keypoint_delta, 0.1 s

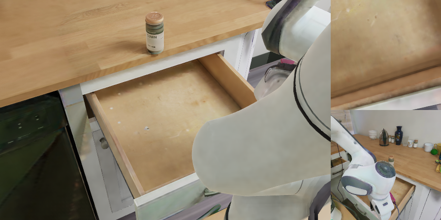R 261 629 518, -28 95 -13, 95 30 11, 0. Camera 595, 0 73 68, 100 0 0

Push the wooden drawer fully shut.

R527541474493498510492499510
